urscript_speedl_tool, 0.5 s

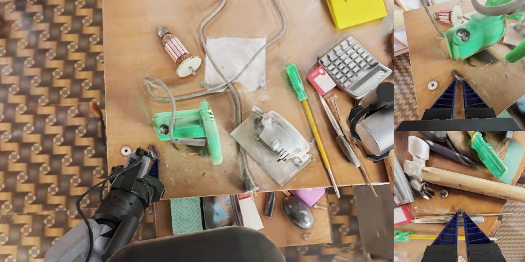R 375 990 151, 17 98 8, 41 0 -91, 14. L -106 998 105, 29 64 71, 93 0 -38, 18. Camera 1012, 0 99 17, 100 0 0

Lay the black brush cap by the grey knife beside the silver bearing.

speedl(in_tool([0.008, 0.001, -0.048, 0.00, 0.00, 0.00]), a=5) # right
rq_move(255) # right
speedl(in_tool([0.009, -0.005, -0.011, 0.00, 0.00, 0.00]), a=5) # left
rq_move(255) # left
